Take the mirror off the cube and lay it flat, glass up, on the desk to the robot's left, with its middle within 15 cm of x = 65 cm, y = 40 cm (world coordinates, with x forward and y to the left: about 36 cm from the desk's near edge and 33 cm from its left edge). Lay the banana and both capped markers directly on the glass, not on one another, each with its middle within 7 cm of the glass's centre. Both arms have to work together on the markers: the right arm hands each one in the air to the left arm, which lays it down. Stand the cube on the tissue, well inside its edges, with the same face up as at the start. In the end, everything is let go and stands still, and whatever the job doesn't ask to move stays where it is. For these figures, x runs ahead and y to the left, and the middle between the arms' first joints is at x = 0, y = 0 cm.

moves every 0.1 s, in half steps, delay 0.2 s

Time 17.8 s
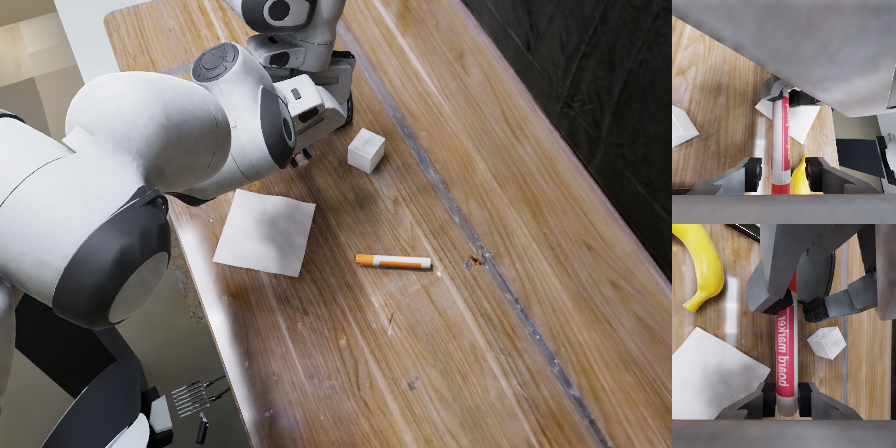C560 R483729416534593514586463536018e437615320 L476727431474588461415460465037e394612423

L499516497504500495490
L498514499504500495494
L498512499503500497507
L498510499
L498510499
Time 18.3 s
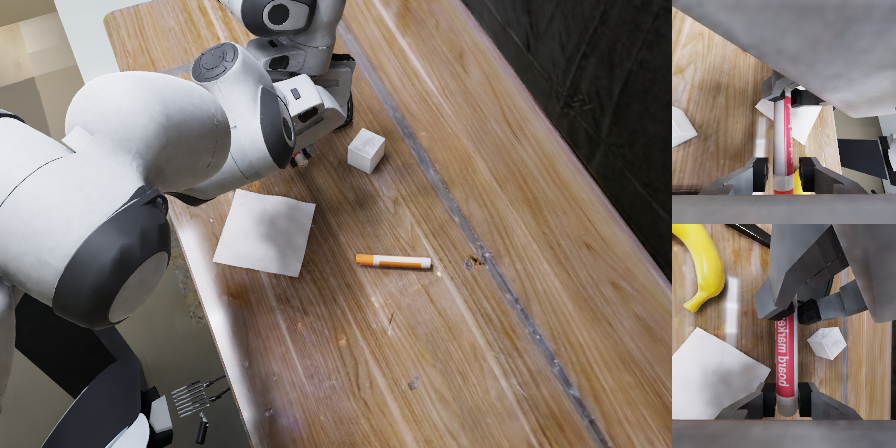C560 R483729416534593514585463537018e437615320 L476728431474588461415460465026e394612423

L498510499
L498506499501498496473
L500502500501500498473
L500498500501500498483
L500498500501500498483
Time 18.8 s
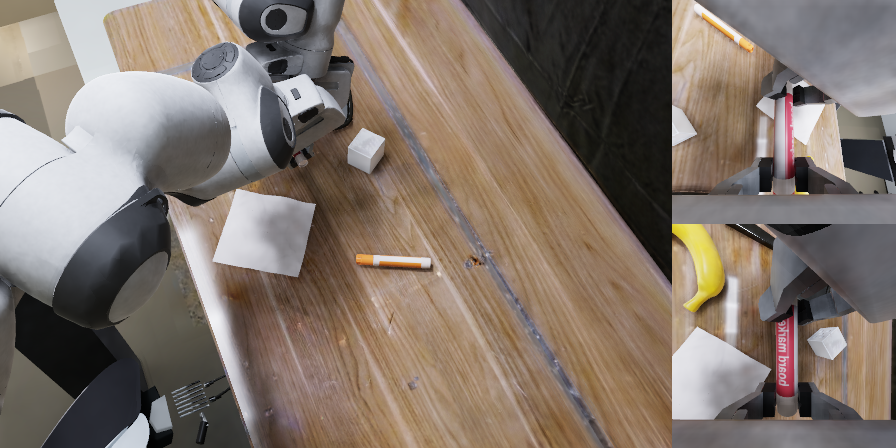C560 R483729416534593514585463537018e437615320 L475730431476589462415461464017e394612423

L500498500501500498483
R500498500500500500528
R500498500502500501528
R500498500502500501527
R500498500500500500506 L498496499
L498494499
L498494499
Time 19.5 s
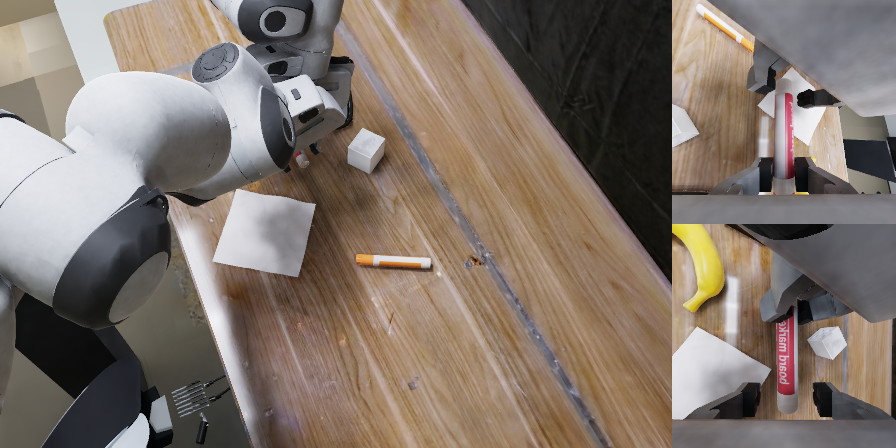C560 R483729416534593514586463536046e437615320 L476730431477590462415463464017e394612423

L498494499
R509494478 L493494508
R520488456 L488496519
R536488425499518502500 L481498534
R547490402500536506500 L474498549
R549500404500558513500 L472502563
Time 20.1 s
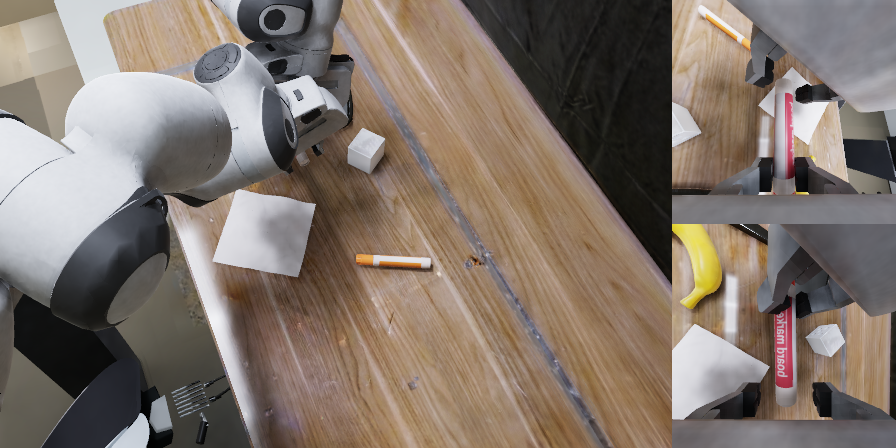C560 R485729414535593513586463535046e437614320 L476730432477590463415463463017e394612423

R543508415500574515500 L469502572498506499490
R535516434499582516500 L474508582499510496490
R528520450499586516500 L481512588500512494490
R531522461502588515500 L492518592502516488490
R537524470504590514500 L506526594503518484490
